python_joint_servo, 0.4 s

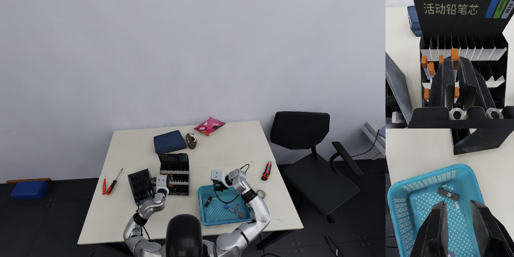R joints -75 -74 40 -1 36 48 77, 292 -147 178, 12 57 -81, 97 -23 -3, 27. L joints -46 47 -15 -28 -88 47 59, 368 108 176, 92 -13 -36, -13 -99 3, 5. Camera -92 -32 1077, 67 -2 -75, -7 -100 -3
right.servo_j([-1.314, -1.290, 0.701, -0.024, 0.621, 0.841, 1.347])
right.gripper.move(0.027)
left.servo_j([-0.809, 0.821, -0.269, -0.491, -1.531, 0.824, 1.022])
left.gripper.move(0.005)

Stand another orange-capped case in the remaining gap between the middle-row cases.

right.servo_j([-1.344, -1.323, 0.763, -0.024, 0.682, 0.825, 1.306])
right.gripper.move(0.028)
left.servo_j([-0.893, 0.764, -0.350, -0.318, -1.376, 0.806, 0.926])
left.gripper.move(0.000)
